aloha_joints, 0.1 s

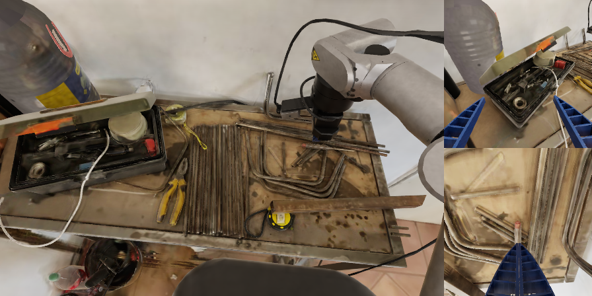R joints 58 -176 -60 -53 50 -83 30, 491 -214 56, -1 -10 -99, 100 -10 0, 0. L joints 44 57 76 -89 -39 -81 -25, 238 520 207, 86 -44 -26, -46 -89 -1, 102. Camera 124 11 622, 48 5 -87, 9 -100 0
[0.764, 0.989, 1.331, -1.557, -0.688, -1.415, -0.445, 1.00, 1.018, -3.065, -1.052, -0.933, 0.878, -1.444, 0.516, 0.00]

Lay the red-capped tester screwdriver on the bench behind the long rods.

[0.764, 0.989, 1.331, -1.557, -0.688, -1.415, -0.445, 1.00, 1.024, -3.065, -1.052, -0.941, 0.881, -1.433, 0.521, 0.21]
